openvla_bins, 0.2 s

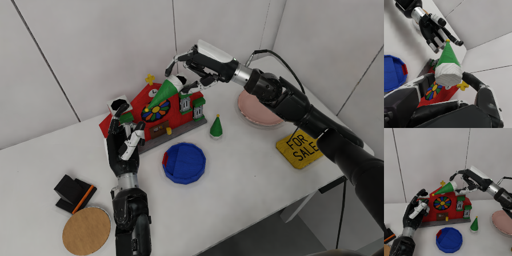R -41 -116 689, -78 56 27, -62 -71 -32, 43, tips -9 117 178, -8 183 179, -9 118 108, -35 125 113, -59 129 105. L -145 -28 659, 49 -78 -39, -62 -62 48, 61, tips 10 108 183, 10 192 180, 12 122 112, 39 125 116, 64 129 106. Camera 789, 0 -60 -80

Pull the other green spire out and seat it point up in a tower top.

122 136 122 112 112 146 55 128 128 128 128 128 128 128 128 128 128 128 128 128 128 128 128 128 128 128 128 128 146 128 128 128 128 128 128 128 128 128 128 128 128 128 128 128
